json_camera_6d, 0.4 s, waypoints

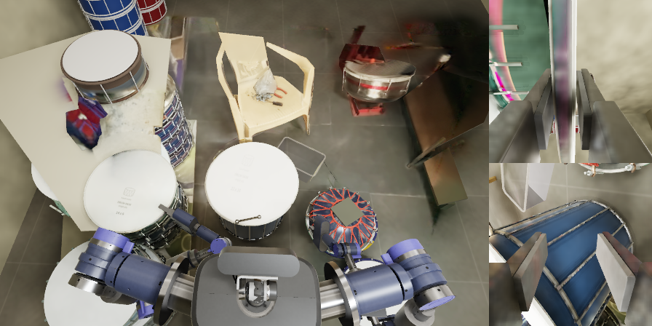R 362 325 1593, -14 -18 97, -4 98 18, 36. L -345 189 1243, -86 -43 26, -1 -50 -87, 14. Camera 2027, -1 -49 -87
{"right": {"position": [0.362, 0.325, 1.593], "rotation": [0.989, 0.018, 0.150, -0.044, 0.983, 0.176], "gripper": 0.036}, "left": {"position": [-0.345, 0.189, 1.243], "rotation": [-0.506, 0.752, -0.422, -0.012, -0.495, -0.869], "gripper": 0.014}}

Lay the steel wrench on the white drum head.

{"right": {"position": [0.206, 0.282, 1.559], "rotation": [0.976, -0.008, 0.216, 0.043, 0.986, -0.161], "gripper": 0.034}, "left": {"position": [-0.345, 0.189, 1.243], "rotation": [-0.505, 0.752, -0.424, -0.012, -0.497, -0.868], "gripper": 0.000}}
